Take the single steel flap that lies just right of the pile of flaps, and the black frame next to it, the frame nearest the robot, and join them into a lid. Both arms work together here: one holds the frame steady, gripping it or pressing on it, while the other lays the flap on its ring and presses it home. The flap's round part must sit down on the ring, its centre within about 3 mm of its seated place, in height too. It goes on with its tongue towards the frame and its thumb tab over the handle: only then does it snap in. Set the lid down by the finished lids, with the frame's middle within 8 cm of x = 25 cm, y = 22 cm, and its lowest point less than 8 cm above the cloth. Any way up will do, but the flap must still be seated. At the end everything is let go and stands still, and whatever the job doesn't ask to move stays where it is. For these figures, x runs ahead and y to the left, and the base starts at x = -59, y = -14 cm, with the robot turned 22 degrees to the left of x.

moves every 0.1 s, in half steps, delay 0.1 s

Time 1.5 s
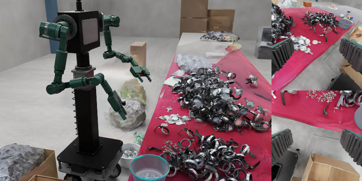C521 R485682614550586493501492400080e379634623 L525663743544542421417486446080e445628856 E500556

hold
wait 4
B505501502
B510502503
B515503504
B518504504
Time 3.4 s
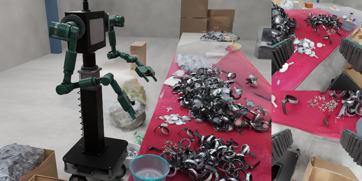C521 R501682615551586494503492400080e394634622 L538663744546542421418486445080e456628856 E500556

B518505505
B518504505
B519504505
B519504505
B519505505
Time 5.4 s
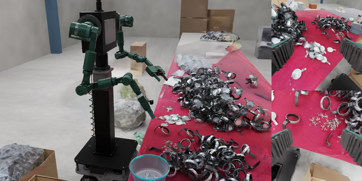C521 R531682618551586497508492401080e425634619 L562663748549542424421486441080e474628856 E500556

B518505505
B518505505
B518504505
B518504505
B519504505
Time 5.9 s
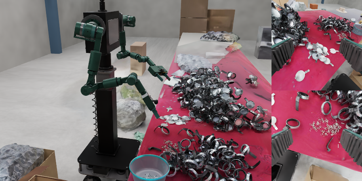C521 R539682619551586497509492401080e432634619 L568663750550542424421486440080e479628856 E500556

B519505505
B519505505
B519505505
B518504505
B518504505
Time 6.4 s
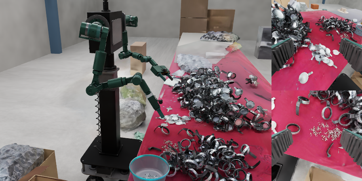C521 R546682620551586498510492401080e439634619 L573663751551542425422486439080e483628857 E500556

B518504505
B518505505
B519505505
B519505505
B519504505
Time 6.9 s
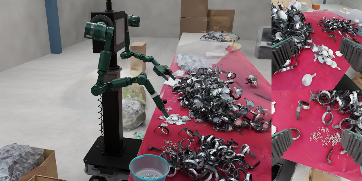C521 R553682621551586499511492401080e447634619 L579663752552542426423486438080e488628857 E500556

B519504505
B518504505
B518505505
B518505505
B518505505
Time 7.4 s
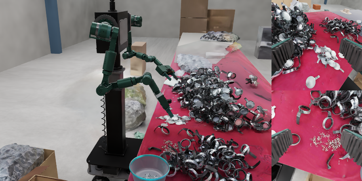C521 R561682623551586499513492401080e455634619 L585663754553542426424486437080e493628857 E500556

B519504505
B519504505
B519504505
B519505505
B518505505
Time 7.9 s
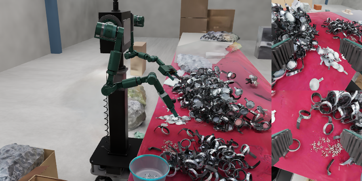C521 R568682624551586500514492401080e462634619 L591663755554542427424486436080e497628858 E500556

B518505505
B518504505
B518504505
B519504505
B519505505
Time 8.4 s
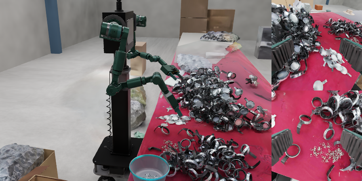C521 R576682625551586501515492402080e470634619 L597663757555542428425486435080e502628858 E500556

B519505505
B519505505
B518504505
B518504505
B518504505
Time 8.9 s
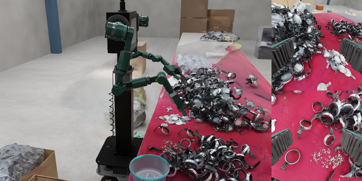C521 R583682627551586501516492402080e477634619 L603663759556542428426486434080e507628859 E500556

B518504505
B519505505
B514504503
B509503502
hold
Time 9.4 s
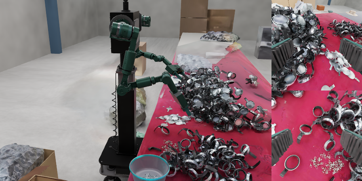C521 R589682628551586502517492402080e483634619 L607663761556542429427486434080e510628859 E500556

hold
hold
hold
R489512520499496506500
R476522542498490512500
R458538573495482519500
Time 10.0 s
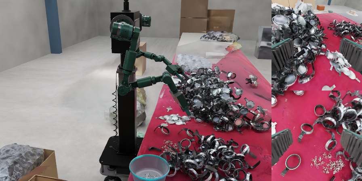C521 R588684631548588502520492402080e484634621 L608663761556542429427486434080e511628860 E500556

R445552597493476525500
R440558606494474527500
R437560610494472527500
R437560612492472527500
R437564610492472529500
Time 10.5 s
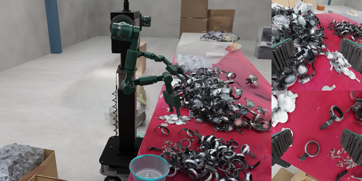C521 R570700660522597505546494412080e489632633 L608663761556542429427486434080e511628860 E500556

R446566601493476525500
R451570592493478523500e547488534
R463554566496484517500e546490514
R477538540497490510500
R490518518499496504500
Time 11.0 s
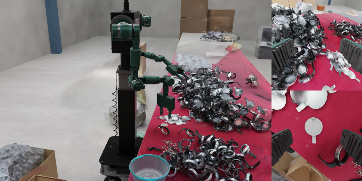C521 R558716681502600502563500422080e498629642 L608663761557542429427486433080e511628860 E500556

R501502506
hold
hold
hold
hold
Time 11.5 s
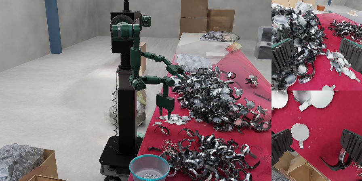C521 R558716682502600502563501422080e499629644 L608663761557542429427486433080e511628860 E500556

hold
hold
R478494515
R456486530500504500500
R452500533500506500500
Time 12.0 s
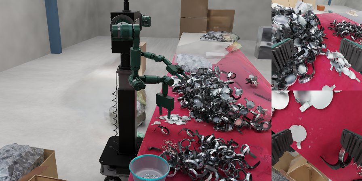C521 R555715685502600502561500421080e497629644 L608663761557542429427486433080e511628860 E500556

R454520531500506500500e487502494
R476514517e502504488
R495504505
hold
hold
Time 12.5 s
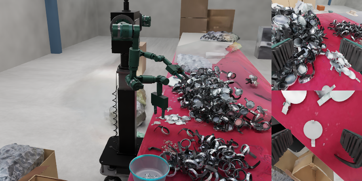C521 R548717690502600502559500420080e493629645 L608663761557542429427486433080e511628860 E500556

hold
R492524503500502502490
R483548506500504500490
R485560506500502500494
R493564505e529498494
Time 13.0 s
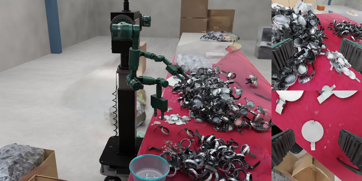C521 R547724690503600502559500419072e494629645 L608663761557542429427486433080e511628860 E500556

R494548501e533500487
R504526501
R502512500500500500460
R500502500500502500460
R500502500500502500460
